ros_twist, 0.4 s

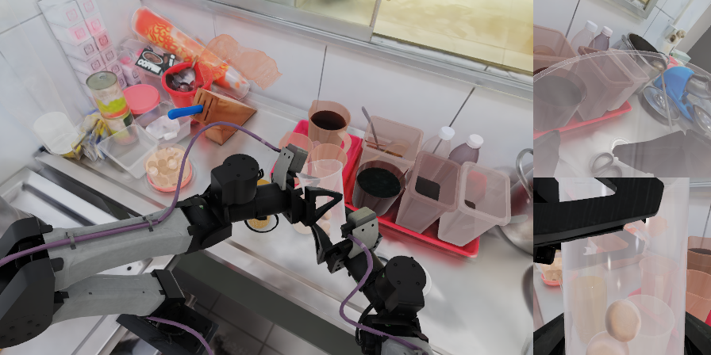R 279 -7 221, 57 82 -1, 82 -57 0, 68. L 302 23 272, 71 -69 -13, -55 -66 51, 80. Camera -60 -49 767, 54 29 -79, 48 -88 0

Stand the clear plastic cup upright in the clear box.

right_twist: {linear: {x: -0.005, y: 0.003, z: 0.002}, angular: {x: 0.01, y: 0.00, z: 0.01}}
right_gripper: {position: 0.090}
left_twist: {linear: {x: 0.000, y: 0.000, z: -0.001}, angular: {x: 0.00, y: 0.00, z: 0.00}}
left_gripper: {position: 0.077}
